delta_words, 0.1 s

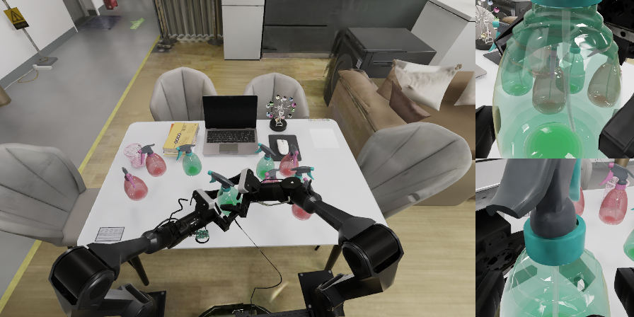R -34 636 396, -91 38 17, 17 -4 98, 80. L -33 677 389, 76 20 62, 64 -4 -77, 84. Camera 864, 0 75 66, 100 0 0

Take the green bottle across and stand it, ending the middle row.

R left 1 up 4 near 1 tipaway 1 close 34 L left 1 tipaway 0 close 18
